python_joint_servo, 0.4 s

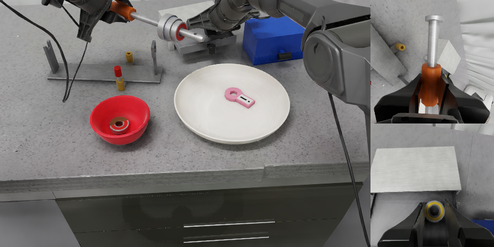R joints 16 126 -110 2 35 0, 577 -120 58, 65 20 -73, 28 -96 -1, 29. L joints -18 111 -106 -21 46 -62, 501 70 147, 56 -43 -71, 56 -43 71, 24. Camera -133 -34 480, 69 -1 -72, -4 -100 -2
right.servo_j([0.278, 2.194, -1.922, 0.028, 0.613, -0.009])
right.gripper.move(0.029)
left.servo_j([-0.319, 1.940, -1.853, -0.358, 0.808, -1.080])
left.gripper.move(0.024)

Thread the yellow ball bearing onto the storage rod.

right.servo_j([0.278, 2.181, -2.000, 0.025, 0.704, -0.004])
right.gripper.move(0.000)
left.gripper.move(0.000)
